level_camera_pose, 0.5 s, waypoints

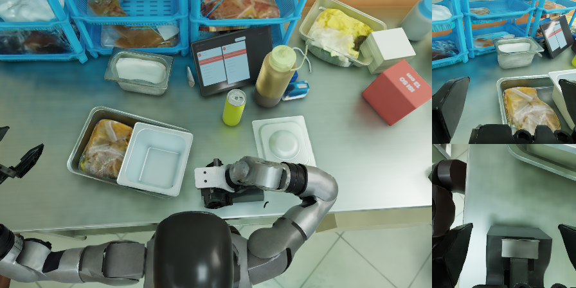R 27 804 178, -53 85 -7, -11 1 99, 80. L -352 622 234, 44 26 86, 90 -7 -43, 81. Camera 862, 6 93 35, 100 -7 0
R507701295447585493489501599080 L412655308544526586590493457081

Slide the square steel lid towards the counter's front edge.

R509686296444583498494498600081
